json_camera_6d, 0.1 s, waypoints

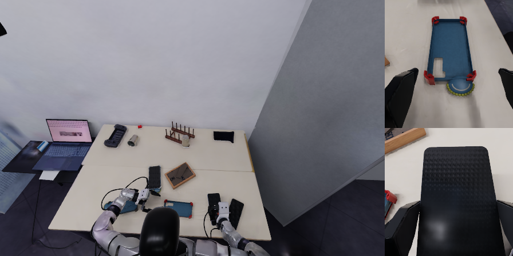R 130 440 927, -20 -22 96, 98 4 21, 75. L -197 416 924, 89 39 25, -10 70 -71, 82. Camera 1036, 2 -70 -71
{"right": {"position": [0.130, 0.440, 0.927], "rotation": [0.083, -0.975, -0.206, 0.976, 0.038, 0.213], "gripper": 0.075}, "left": {"position": [-0.197, 0.416, 0.924], "rotation": [0.450, -0.604, -0.658, -0.103, 0.697, -0.710], "gripper": 0.082}}

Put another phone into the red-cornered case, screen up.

{"right": {"position": [0.088, 0.435, 0.924], "rotation": [-0.056, -0.963, -0.265, 0.905, -0.161, 0.393], "gripper": 0.060}, "left": {"position": [-0.197, 0.417, 0.925], "rotation": [0.452, -0.604, -0.656, -0.100, 0.697, -0.710], "gripper": 0.083}}
